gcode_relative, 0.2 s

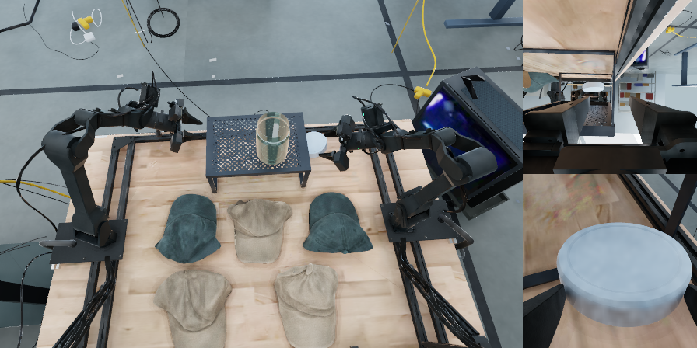R 268 -250 69, 26 78 -56, 95 -31 1, 77. L 349 173 77, 0 -90 -43, 100 1 -3, 51. Camera -257 -8 940, 44 -2 -90, -6 -100 0

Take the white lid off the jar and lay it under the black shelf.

T1 G91 G1 X-0.3 Y20.8 Z-13.0 A3.3 B-0.8 C1.7 S71.6
T2 G91 G1 X-0.1 Y0.2 Z-0.3 A0.0 B0.0 C0.0 S50.3
